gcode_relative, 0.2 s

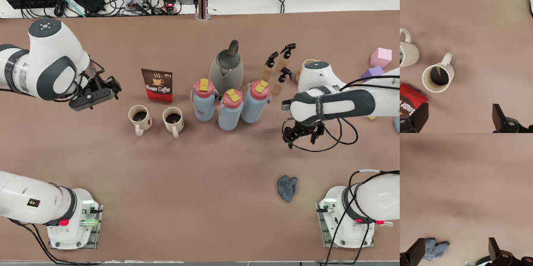R 221 -379 83, -45 -11 -89, 19 -98 2, 86. L 332 358 263, 1 1 -100, -39 92 0, 85. Camera -89 8 1036, 36 2 -93, -1 -100 -2

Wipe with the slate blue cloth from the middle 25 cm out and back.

T1 G91 G1 X-23.3 Y14.1 Z-0.2 A-0.4 B0.9 C-2.3 S85.8
T2 G91 G1 X0.0 Y0.0 Z0.0 A0.0 B0.0 C0.0 S86.0
